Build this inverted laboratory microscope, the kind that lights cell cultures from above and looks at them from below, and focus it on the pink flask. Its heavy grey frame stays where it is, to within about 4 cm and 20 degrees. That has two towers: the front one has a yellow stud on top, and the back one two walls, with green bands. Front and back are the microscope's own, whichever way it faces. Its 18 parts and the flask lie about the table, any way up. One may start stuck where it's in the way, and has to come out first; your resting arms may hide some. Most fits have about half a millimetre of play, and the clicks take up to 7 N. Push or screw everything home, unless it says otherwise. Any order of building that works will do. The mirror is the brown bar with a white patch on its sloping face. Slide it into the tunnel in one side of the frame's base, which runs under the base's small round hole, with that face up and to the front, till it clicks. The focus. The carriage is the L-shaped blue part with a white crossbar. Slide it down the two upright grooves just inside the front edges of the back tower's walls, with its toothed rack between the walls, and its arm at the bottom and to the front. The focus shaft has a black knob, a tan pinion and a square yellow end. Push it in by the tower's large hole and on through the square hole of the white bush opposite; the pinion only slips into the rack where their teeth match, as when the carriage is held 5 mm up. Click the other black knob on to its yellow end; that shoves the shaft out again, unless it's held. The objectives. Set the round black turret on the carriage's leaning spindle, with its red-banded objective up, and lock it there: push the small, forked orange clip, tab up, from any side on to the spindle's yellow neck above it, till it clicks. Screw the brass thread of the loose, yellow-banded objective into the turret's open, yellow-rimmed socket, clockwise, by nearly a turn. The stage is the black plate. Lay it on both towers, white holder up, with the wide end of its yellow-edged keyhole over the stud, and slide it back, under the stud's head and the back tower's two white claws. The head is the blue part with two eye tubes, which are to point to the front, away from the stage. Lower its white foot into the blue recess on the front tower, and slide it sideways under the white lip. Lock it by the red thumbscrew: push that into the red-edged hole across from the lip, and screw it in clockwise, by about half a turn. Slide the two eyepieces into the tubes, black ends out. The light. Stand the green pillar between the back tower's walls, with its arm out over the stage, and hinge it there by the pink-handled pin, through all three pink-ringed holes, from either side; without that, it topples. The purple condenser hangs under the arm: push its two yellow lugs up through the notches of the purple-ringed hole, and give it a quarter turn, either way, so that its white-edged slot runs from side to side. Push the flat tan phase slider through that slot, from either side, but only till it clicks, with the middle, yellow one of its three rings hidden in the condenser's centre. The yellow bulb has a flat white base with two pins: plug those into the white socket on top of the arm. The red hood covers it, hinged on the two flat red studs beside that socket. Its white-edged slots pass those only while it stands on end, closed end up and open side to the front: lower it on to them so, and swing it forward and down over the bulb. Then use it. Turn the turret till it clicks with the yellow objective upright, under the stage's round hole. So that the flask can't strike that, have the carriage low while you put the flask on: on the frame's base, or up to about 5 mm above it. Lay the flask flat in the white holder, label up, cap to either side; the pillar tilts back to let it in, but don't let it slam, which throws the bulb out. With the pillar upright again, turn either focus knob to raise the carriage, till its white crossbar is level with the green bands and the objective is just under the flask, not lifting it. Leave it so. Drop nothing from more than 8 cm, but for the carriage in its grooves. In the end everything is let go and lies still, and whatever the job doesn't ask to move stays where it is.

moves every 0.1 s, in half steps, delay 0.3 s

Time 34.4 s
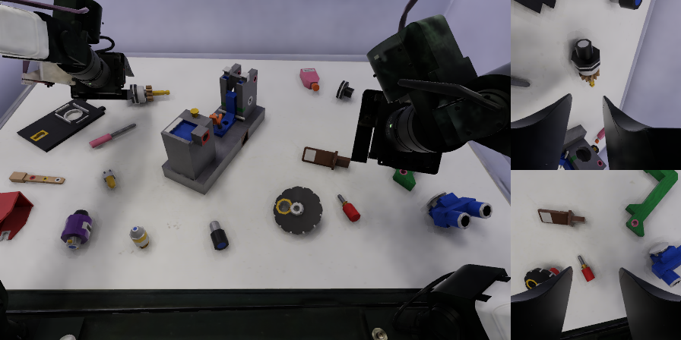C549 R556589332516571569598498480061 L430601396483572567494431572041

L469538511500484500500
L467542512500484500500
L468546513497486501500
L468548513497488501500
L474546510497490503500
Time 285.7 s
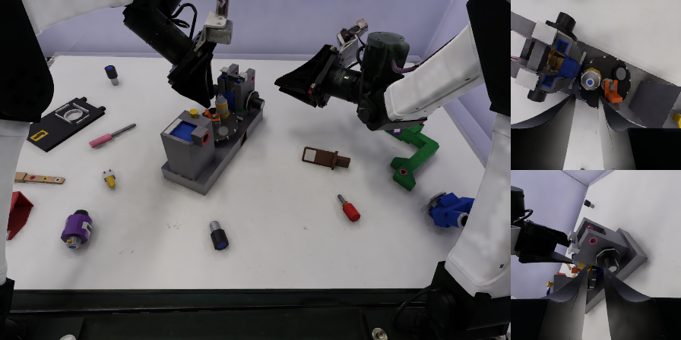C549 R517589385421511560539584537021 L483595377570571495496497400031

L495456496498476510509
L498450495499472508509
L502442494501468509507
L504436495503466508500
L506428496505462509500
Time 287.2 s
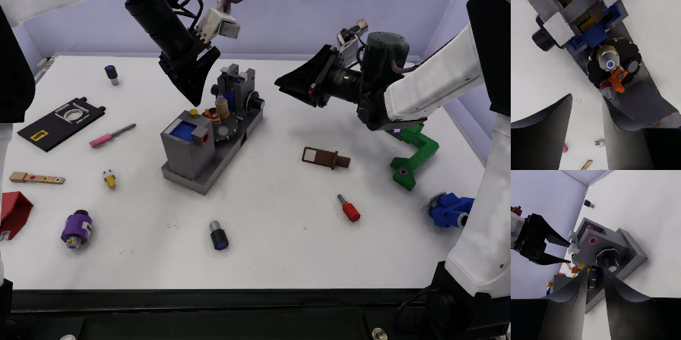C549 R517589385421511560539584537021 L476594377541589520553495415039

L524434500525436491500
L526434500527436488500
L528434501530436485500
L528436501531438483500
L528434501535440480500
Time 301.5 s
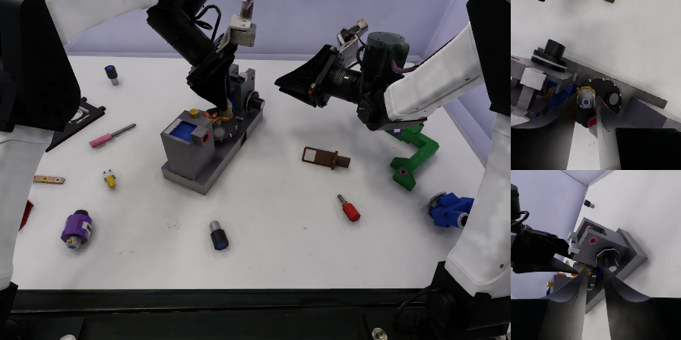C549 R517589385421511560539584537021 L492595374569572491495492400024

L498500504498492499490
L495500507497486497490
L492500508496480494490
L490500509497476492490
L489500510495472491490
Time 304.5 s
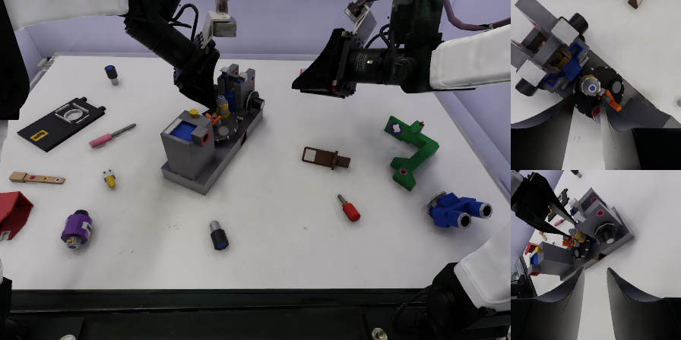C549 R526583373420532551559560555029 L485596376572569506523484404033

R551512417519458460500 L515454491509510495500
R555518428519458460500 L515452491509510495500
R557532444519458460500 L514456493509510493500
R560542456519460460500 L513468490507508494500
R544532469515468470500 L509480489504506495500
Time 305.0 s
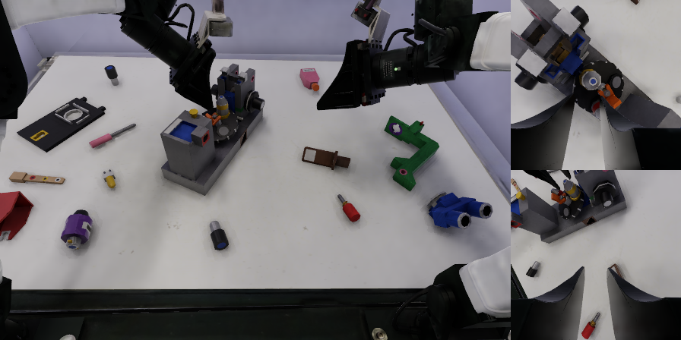C549 R538585359423550540560533573029 L484594376572569505522484404033

R546542479513470471500 L508490491
R550552485509468469500 L508498492
R544548489507472475500 L507506494
R543548486506472476500 L504510495
R534542482505472478500 L503510497
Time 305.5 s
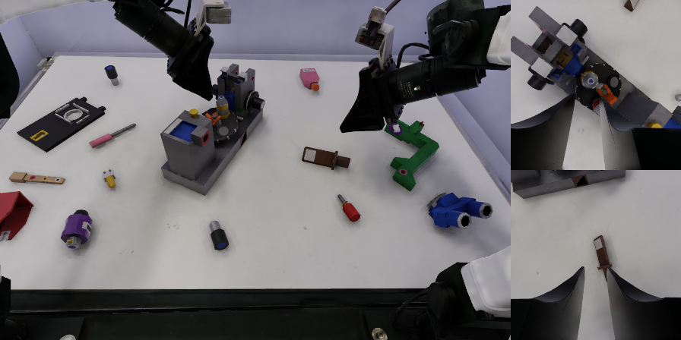C549 R547592355428561533552515584029 L484589376573568507520488403033

R529536482504472480500 L501510498
R523538482502476486500 L498510499
R516534483498478488500 L498510499
R512528483499482491500 L498510499
R503522482496486494500 L498510499
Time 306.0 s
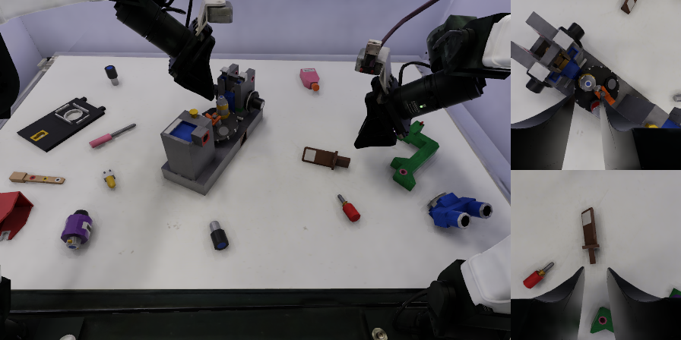C549 R555601354434570527540502591029 L485589376574567506519488402033

R499520482494488498500 L498510499
R495522481492490499500 L498508499
R493526480491492501500 L499508502
R492522479491494501500 L499506502
R487520479490494502500 L499504502
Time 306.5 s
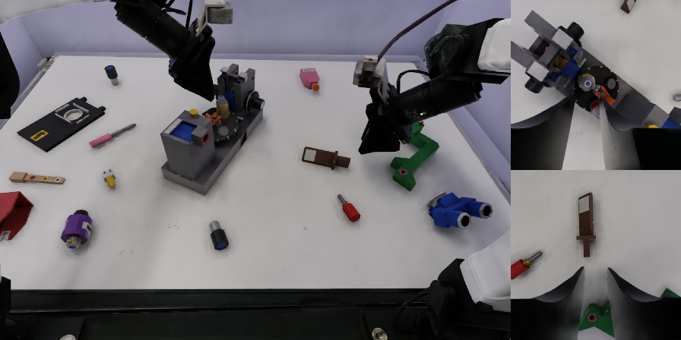C549 R558605355437573525532496595029 L485589375574567506519488403033

R485522480490494502500 L499504502
R485522478489496504500 L501502503
R487518479489496504500 L501502503
R488514477489496504500 L500502504
R488512477489496504500 L501502503
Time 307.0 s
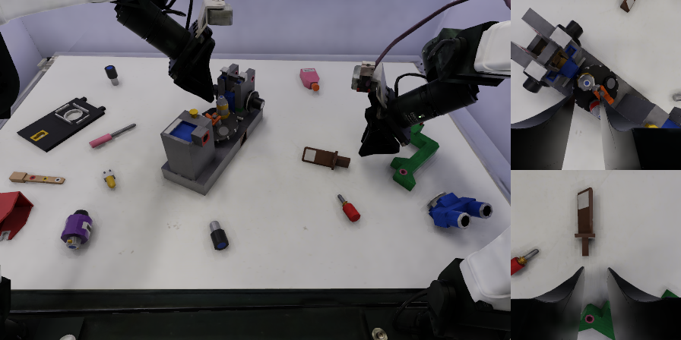C549 R559607355438575524531495595029 L485590375574567505519487403033

R487512479489496504500 L501502503
R487512479489496504500
R487512479491498505500
R489508480492498503500
R490504483494498504500
R493496491
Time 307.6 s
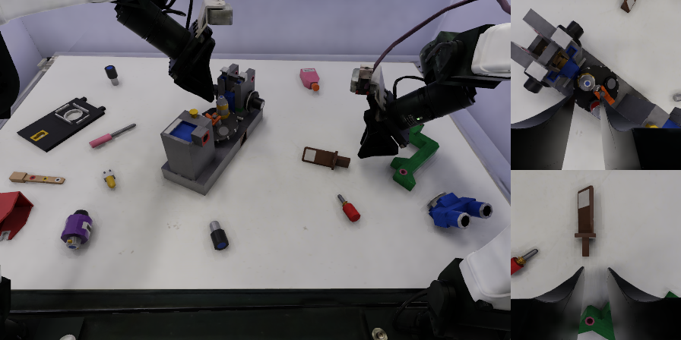C549 R558608355438575523530496595029 L485590375574567506519488403033

R495496496
R496494498
R497494501
R497494501
R498496504
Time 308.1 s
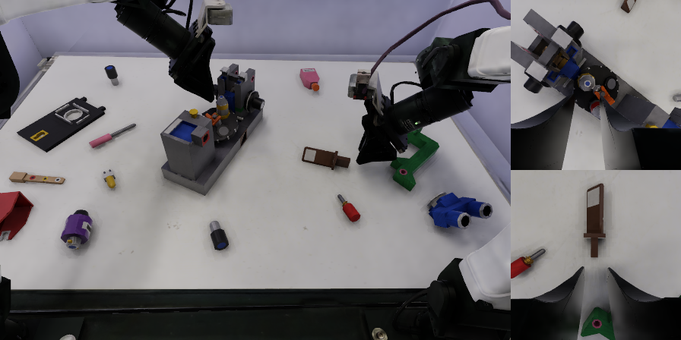C549 R558610352437575520530500596029 L485590375574567506519488403033

R498496504
R501496503
R501496503
R501498503
R501498503
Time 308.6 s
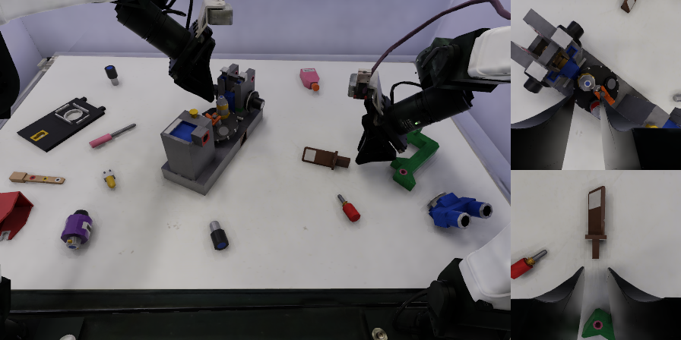C549 R557609352436574519529501596029 L485590375574567506519487403033

R501498503
R501498503
R501498503
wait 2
R497502503
R493506506
R489510506
R485514504
R483518504
R488516503
R489516504
R489520504500504500500
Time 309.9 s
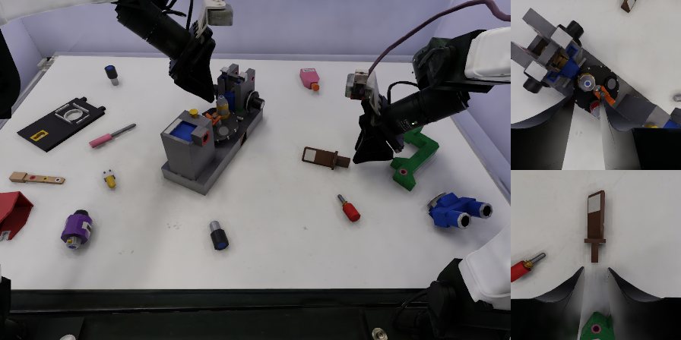C549 R555610353436574520528499596029 L485590375574567505519487403033

R489524504
R488524503
R488522508
R491520507
R491524505
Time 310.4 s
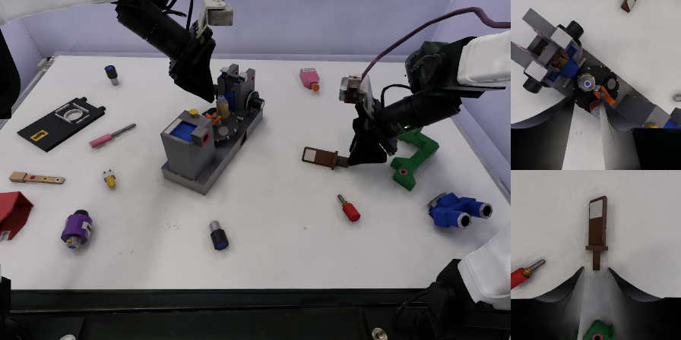C549 R553612353435573520528498596029 L485590375574567505519487403033

R491528505
R489532504
R492532503494504498500
R493532501494504498500
R495530502494504498500
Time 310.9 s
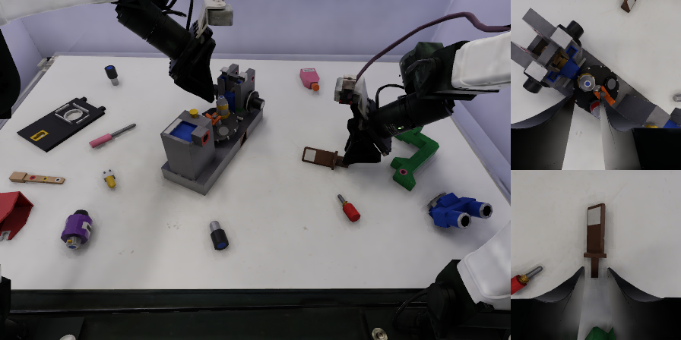C549 R551613354435573522528496596029 L485590375574567505519487403033

R497526503494504498500
R499524502494504498500
R502522501495504496500
R503520499495504496500
R503522499495502496500
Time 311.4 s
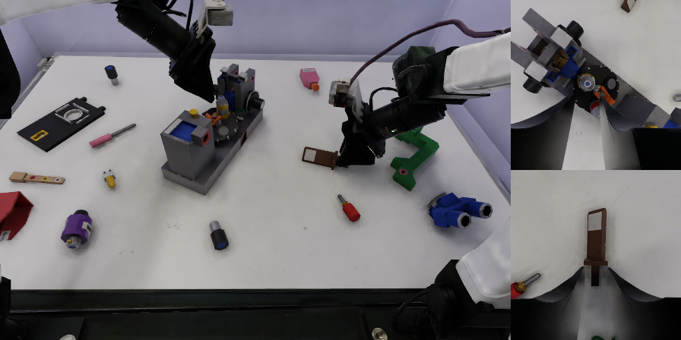C549 R549614355434572521528497596029 L485590375574567505519487403033

R503520497495502496500
R503518499495502496500
R504514500
R504506502
R504502502
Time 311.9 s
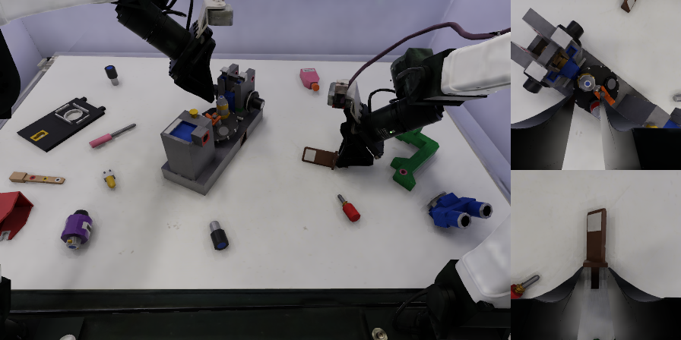C549 R549616355435573521528498596029 L485590375574567505519487403033

hold
hold
hold
R500500500500500500471
R500500500499500502471
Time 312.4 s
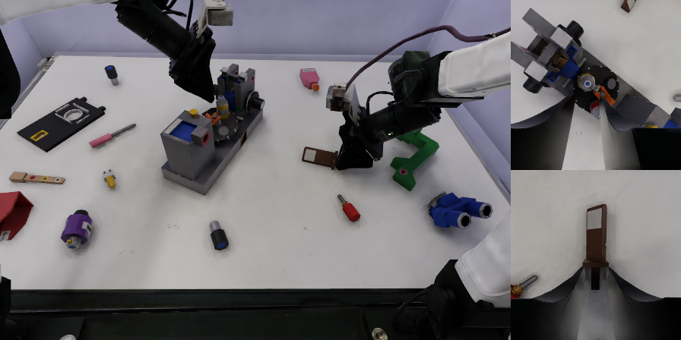C549 R549617355436574521529498596029 L485590375574567505519487403033

R500498500499500502482
R499500497499500502491
R501500498499500502491
R501500498499500502491
R499500497
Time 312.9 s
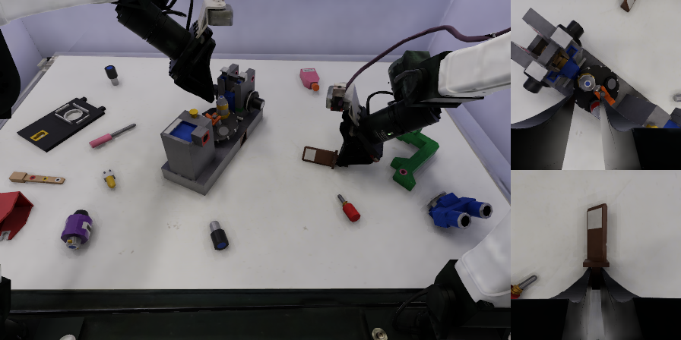C549 R550617355436574521529498596010 L485590375574567506519487403033

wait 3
R499486497 L482490501499494502500
R499472497 L464480502498490504500
R481452505496502498491 L442468503499484506500
R461430514495504496491 L422454499499480508500
R438428528497508492491 L418448497501478507500
R422432540500510489491 L425440492502480505500
R419448541499516487491 L441442485503484503500
R450462535500516489491 L461462479498490504500
R450474535502518490491 L464476478496490505500
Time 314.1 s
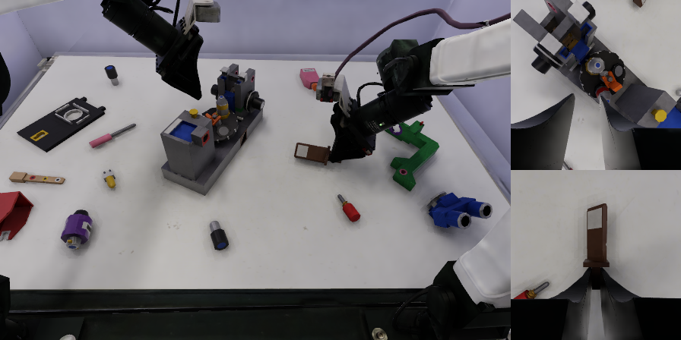C549 R541612355437576516528503596010 L476587378570570512528489405033

R448486534501520492491 L461484479494490504500
R448486539503518493491 L461484479494490504500
R442488543509514495491 L465482480497490503500
R450488546512514497491 L472482479497492503500
R465488546513512499491 L479484478497494501500
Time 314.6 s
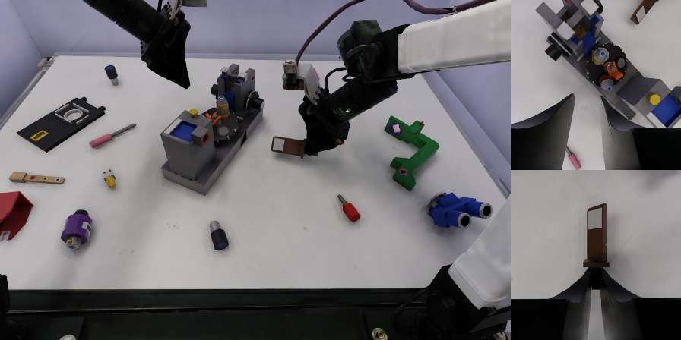C549 R530610356442580515533506594010 L473583377569571515531490406033

R468490545515510500491 L482486481
R472488545517508501491 L482488481
R472488545517506501491 L484488482
R478486541517504501491 L485488485
R481488540515504500491 L489490491
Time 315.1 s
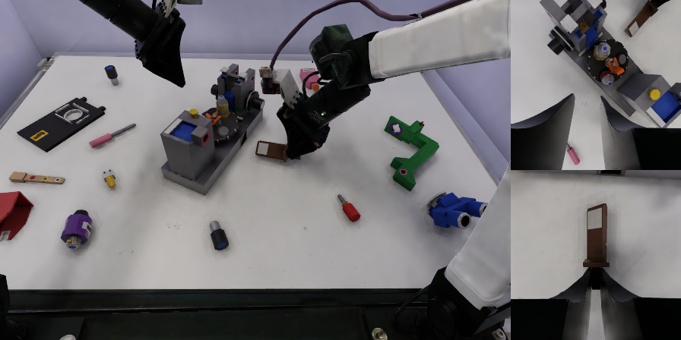C549 R523614356444581515537508593010 L471583377568572516533490406033

R481488540515504500491 L493498495
R479490539515504500491 L499506497
R480486537514504502491 L501510498
R482488536513504501491 L501508498
R482490536513504501491 L502506501
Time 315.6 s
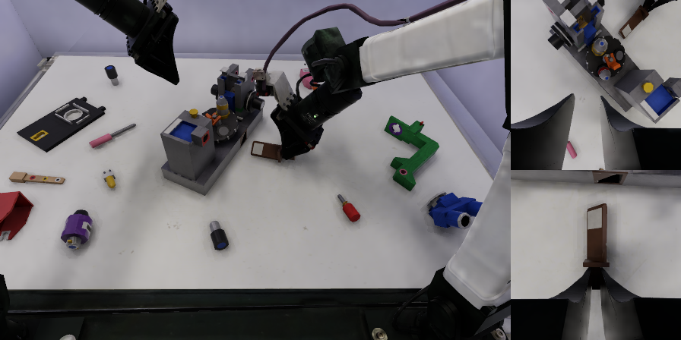C549 R520615357444581516537507593010 L469580375568571518535490407033

R485490535512504498491 L502506501
R486490533512504498491 L502506501
R489488530512504498491 L502506501
R493488527510504498491 L502506501
R495488526510504498491 L502506501
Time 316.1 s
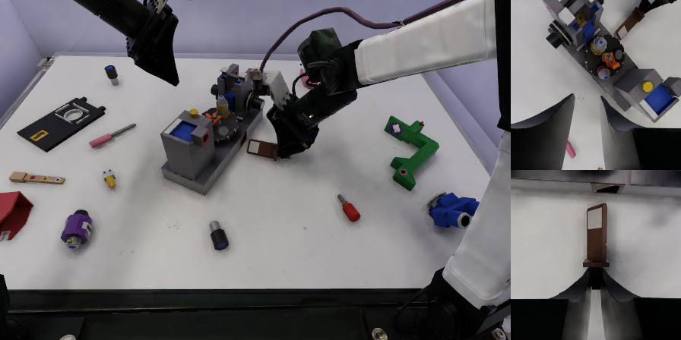C549 R518616359443580518537506593010 L468580375568571518535490407033

R494488528510502498491 L502506501
R495488526510502498491 L502504501
R497488523509502499491 L501504503
R498490514506502501491 L501504503
R498490510 L501504503
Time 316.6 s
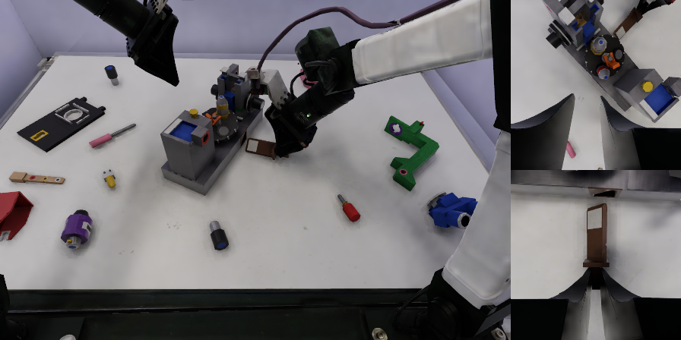C549 R518616360444581519538505592010 L468580375568571518535490407033

R495490507 L502504501
R496490505 L502504501
R497492503
R498494499
R498496499
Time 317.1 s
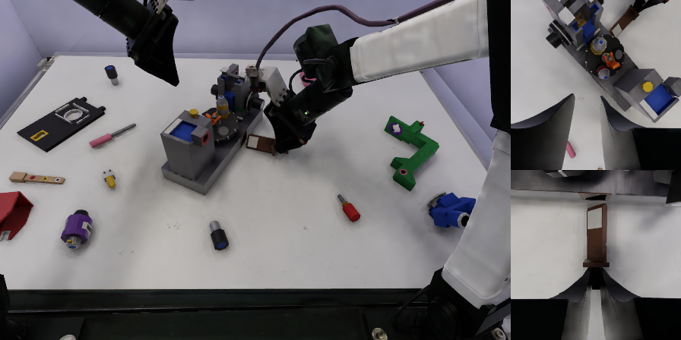C549 R518615362445581522539502592010 L468580375568572518535490407033

R498496499
R498496499
R498496499
R498496499
R498496499
R498496499
R498496499
R498496499
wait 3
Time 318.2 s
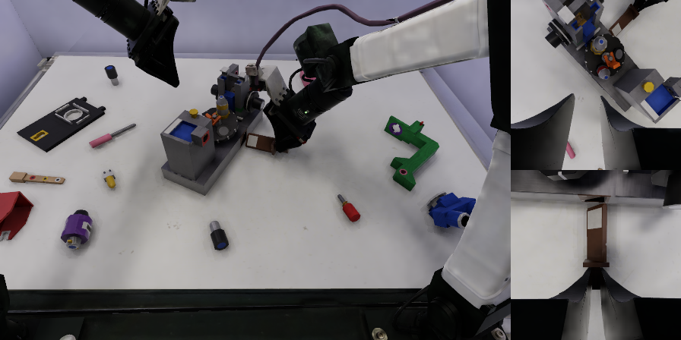C549 R517615362445580522539502592010 L468581375568572517535489407033

R498500499
R496500498502500501491
R494502498
R493504497504500502491
R491504496
R489506495
R489508495
R486506496
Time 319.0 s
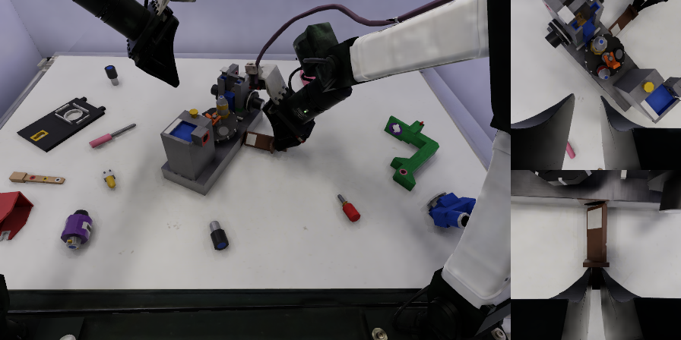C549 R517614363444579523539501592010 L468581375568572517535489407033

R486506496
R488506497
R487506499
R487506499
R489504500
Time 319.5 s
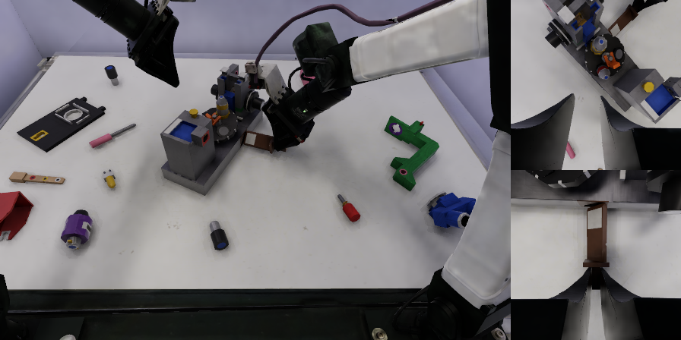C549 R516614363444579523540502592010 L468581375568572517535489407033

R488500502504496502491
R489496504504496502491
R489492506506496502491
R488490508506496502491
R487488510506496502491
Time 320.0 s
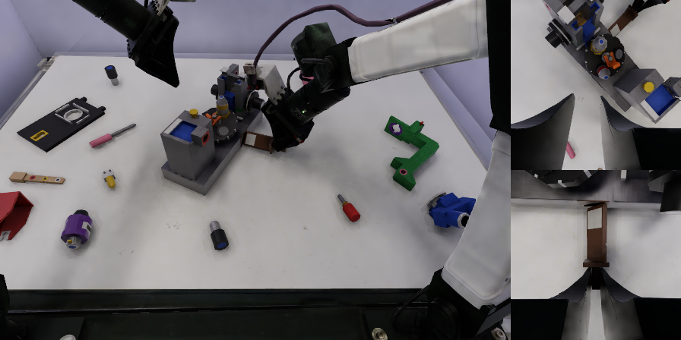C549 R516615363445580523541501591010 L468581375568572517535489407033

R484488511507496505491
R482486512507496505491
R480490511508496508491
R480492511509498508491
R478494510509498510491
R478496510510500513491
R476498509511500516491
R476500509513500516491
R476496511513498514491
R477490512513498514491
R477488512512496512491
R477486512512496512491
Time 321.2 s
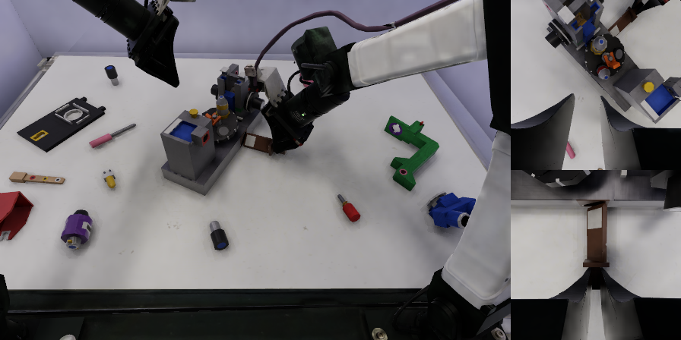C549 R516616362444579525543502590010 L468581375568572517535489407033

R477486512512496512491
R477486512512496512491
R477486512512496512491
R477486512512494512491
R483488510511496509491
R488490508508496508491
R493492506507498505491
R497494503505498504491
R502496501503500503491
R506498496500500500491
R508496497
R508496497501496498491
R511494496501494498491
R512492497500492496491
R513492495500492496491
R515490496499492493491
R512492497498494495491
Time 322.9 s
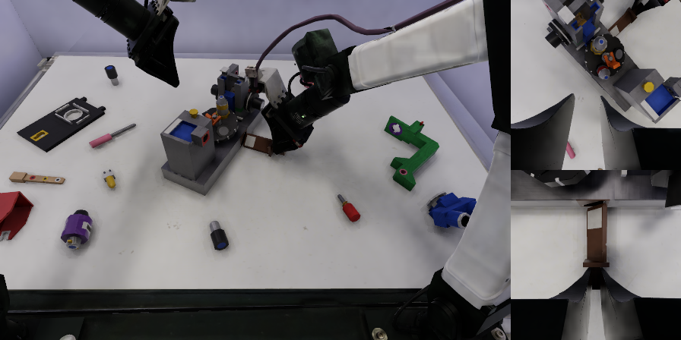C549 R516616362444579525543502590010 L468581375568572517535489407033

R509494495498494495491
R509498495497496497491
R509500495
R511500496
R511500496
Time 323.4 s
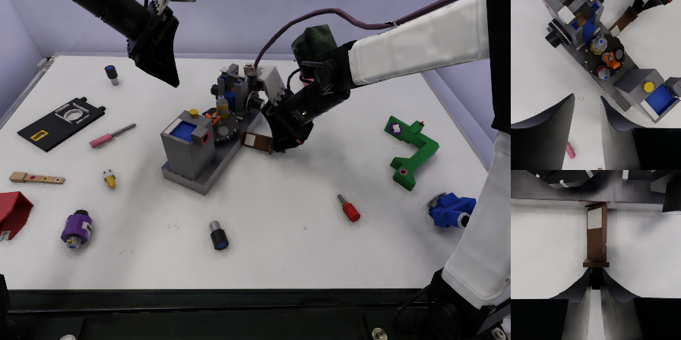C549 R516615362444579524540501592010 L468581375568572517535489407033

R511502496
R511502496
R509504493
R507504494
R504504495
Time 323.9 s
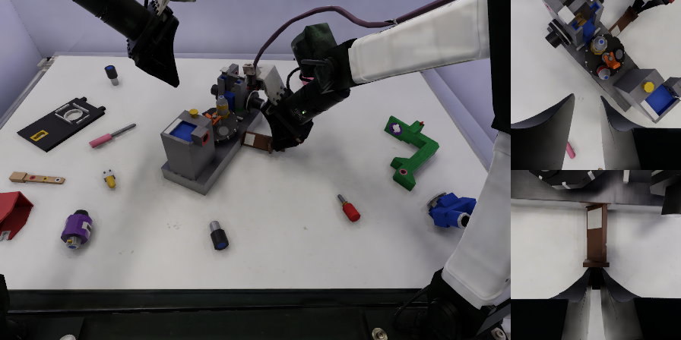C549 R516614362444579523539500592010 L468581375568572517535489407033

hold
hold
hold
R502502501
R499502502
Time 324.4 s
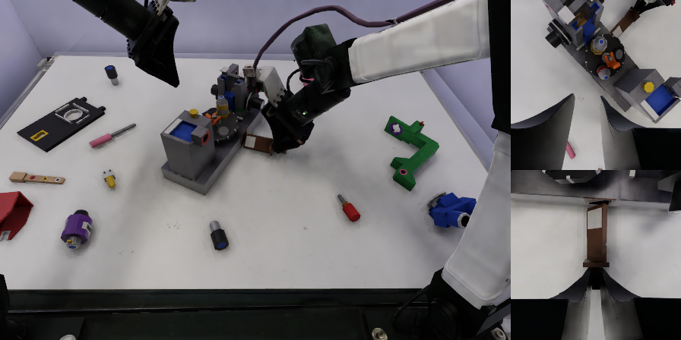C549 R516615362444580522538501593010 L468581375568572517535489407033

R499504502502502501491
R498504504
R496504505
R493504506
R491504507
R487504510
R487504510
R491504511
R493504512
R493504510
R493502512504502502491
R492498514
R494496515506502502491
R494494515506502502491
R494494513
R494492515506502502491
R491492516506502502491
R487492516506502502491
R485494515507502505491
R487496516508504508491
R485498515509504510491
R485500515510506513491
R483502514512506514491
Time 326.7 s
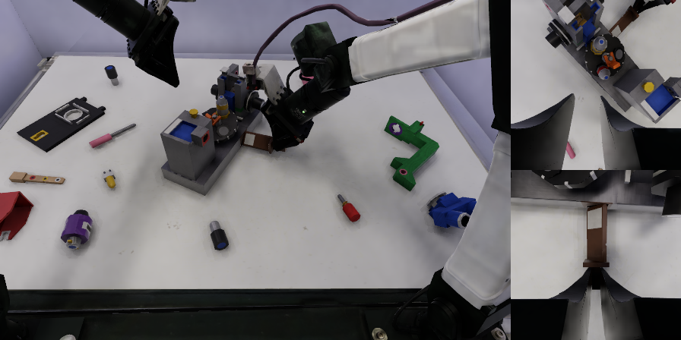C549 R516614362444580523538500592010 L468581375568572517535489407033

R482502512512506514491
R484500511510504511491
R490496513509504508491
R493496512508502506491
R493494510508502506491
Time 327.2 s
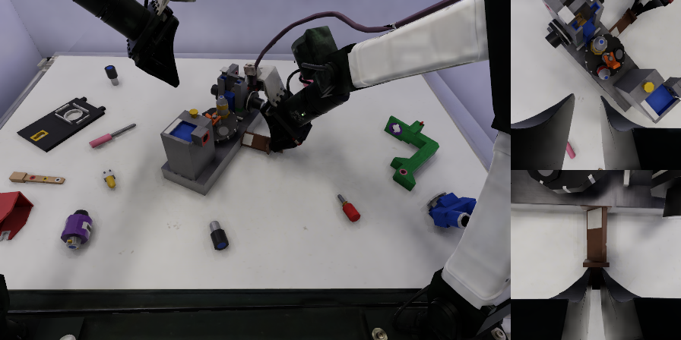C549 R515615363441577525540501592010 L468581375568572517535489407033

R493494510508502506491
R493494510509502504491
R496492509507502503491
R498492510506502501491
R499492508
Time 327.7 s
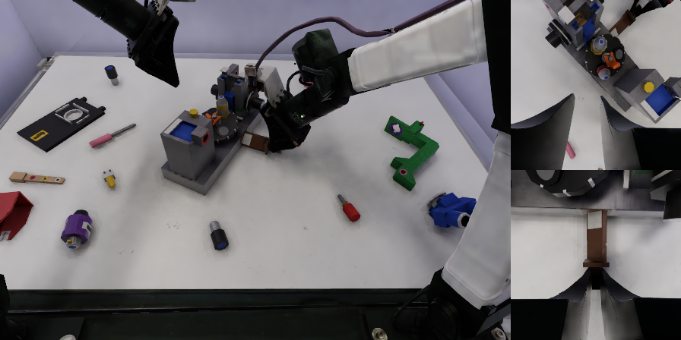C549 R514616363440576526541501591010 L468581375568572517535489407033

R501492507
R501492507
R501492507
R501492507
R501492507
R499492506
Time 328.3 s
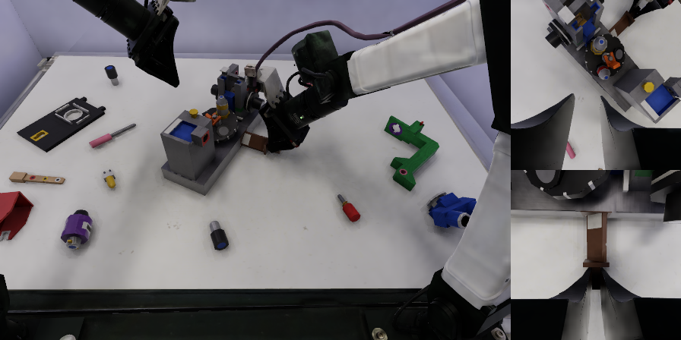C549 R513616363439575527541501591010 L468581375568572517535489407033

R499492506
R498494506
R498494506
R498494504
R497494503
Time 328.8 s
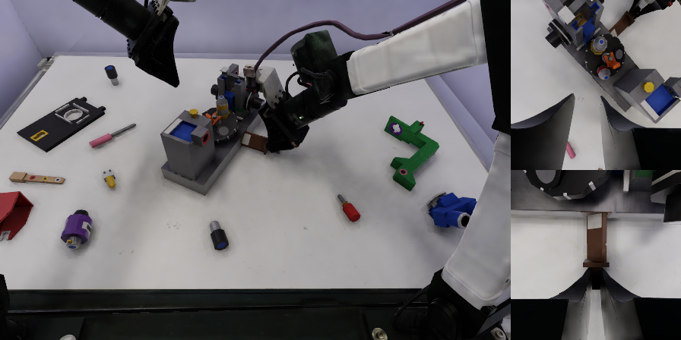C549 R513616363440575527541500591010 L468581375568572517535489407033

R497494503
R498494504
R498494504
R498494504
R497494503
R495498502502502505491
R493502501501502507491
R489506500501504507491
R487510499501504509491
R488508502501502509491
R492508503501502507491
R493508501
R493506501
R494506499
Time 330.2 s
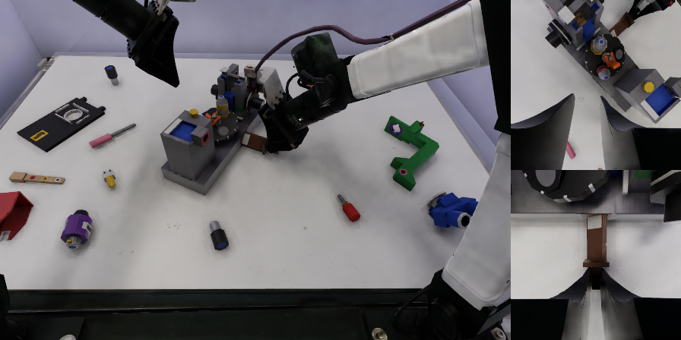C549 R513616363439574529543500590010 L468581375568572517535489407033

R494506499
R494506499
R496506500
R496504498
R496504498
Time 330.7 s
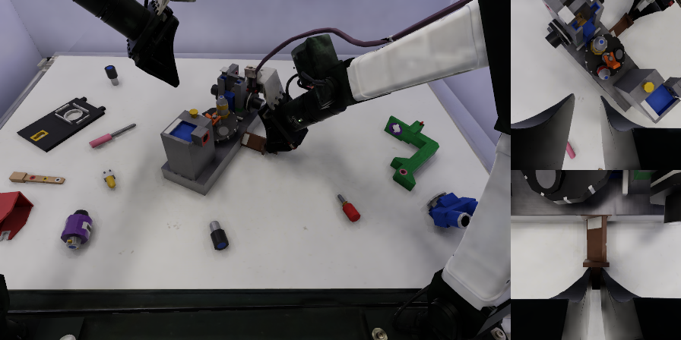C549 R512616363438573530544500590010 L468581375568572517535489407033

R496504498
R498504499
R498504499
R498504499
R498504499
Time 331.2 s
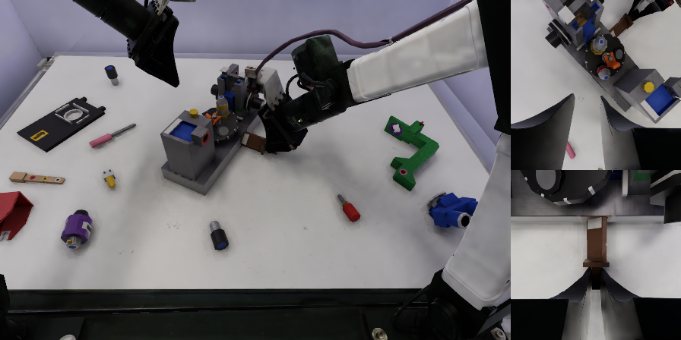C549 R512616363438572530544500590010 L468581375568572517535489407033

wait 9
R501506494496500498491
R500510489493500497491
R501512487493500497491
R504516485491500496491
R506520481489500495491
R506520481487500494491
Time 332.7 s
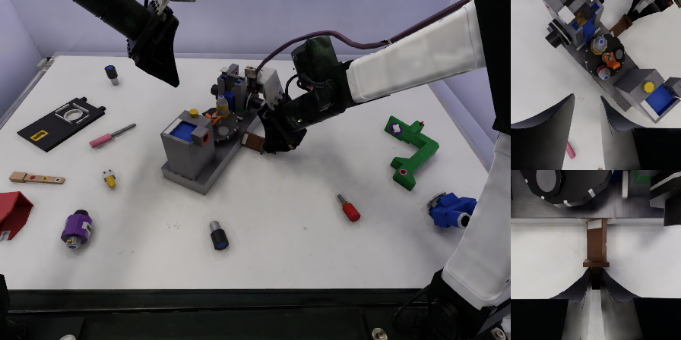C549 R511616364437571530543500590010 L468581375568572517535489407033

R501518483489500495491
R497516486489500495491
R497516486489500495491
R495514487489500495491
R491512490491500496491
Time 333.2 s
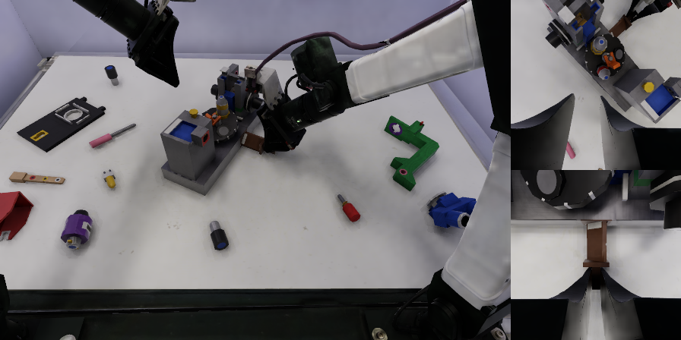C549 R511617364436571530543500590010 L468581375568572517535489407033

R491512490490500493491
R494512489490500493491
R497512486490500493491
R503512484490500493491
R503512484490500493491
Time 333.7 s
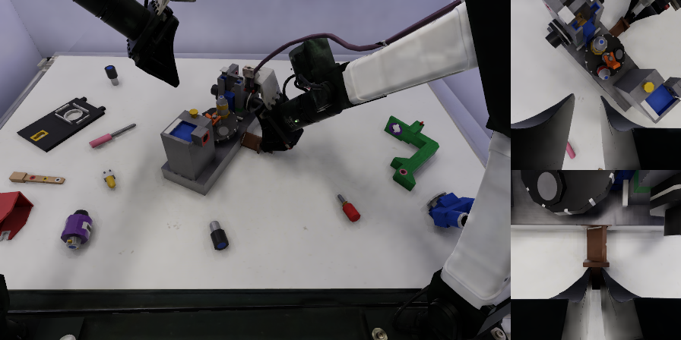C549 R509617365435570530543500590010 L468581375568572517535489407033

R503512484490500493491
R503512484490500493491
R504512485490500493491
R507512483490500493491
R507512483491500496491
R507512483493500497491
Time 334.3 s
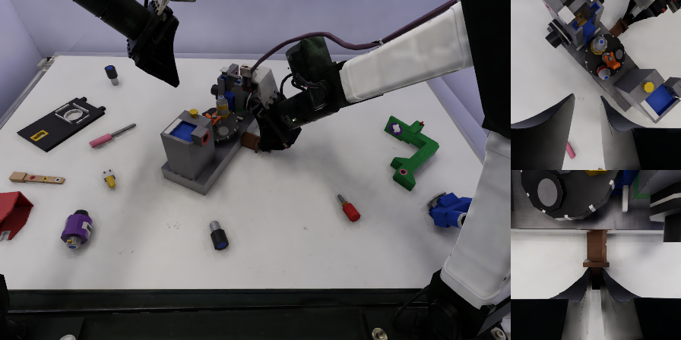C549 R509617365436570530543500590010 L468581375568572517535489407033

R507512483493500497491
R507512483493500497491
R507512483493500497491
R506512485493500497491
R506512485493500497491
R506512485493500497491
R506512485493500497491
R506510485493500497491
R506510485493500497491
R506510487494500498491
R505510489
R505508489
R505508489
R505508489
R505508489
R502506494
R500504500
R499502502498500499491
R495498507
R493496512500500500491
R492494514
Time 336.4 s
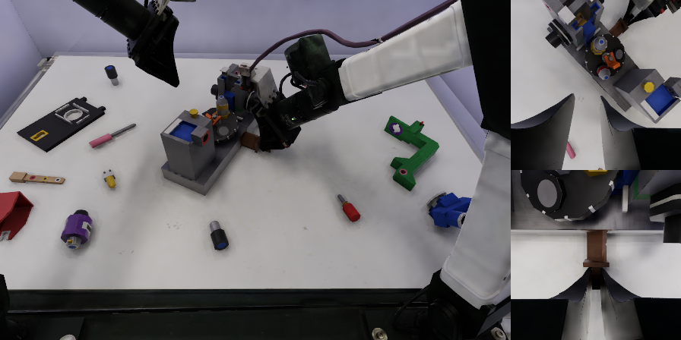C549 R509617365436571530543501590010 L468581375568572517535489407033

R486496518
R481496520
R481496520
R475494522
R470496524505500504491
